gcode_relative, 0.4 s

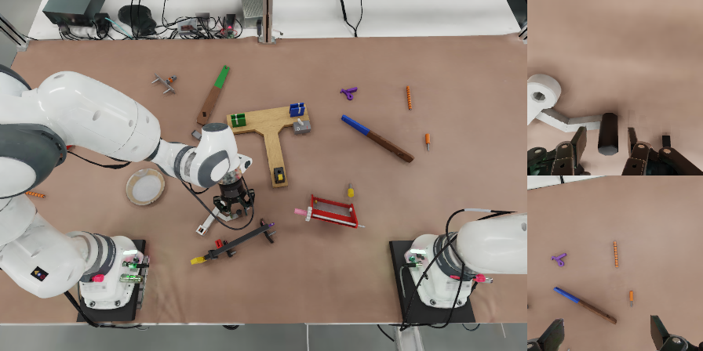R 568 -549 511, 5 -6 -100, -14 -99 5, 85. L 144 116 29, -48 -10 -87, 22 -98 -1, 45. Camera -53 19 934, 35 1 -94, 0 -100 -1

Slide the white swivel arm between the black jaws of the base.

T2 G91 G1 X0.0 Y-0.4 Z0.5 A0.0 B0.0 C0.0 S45.5
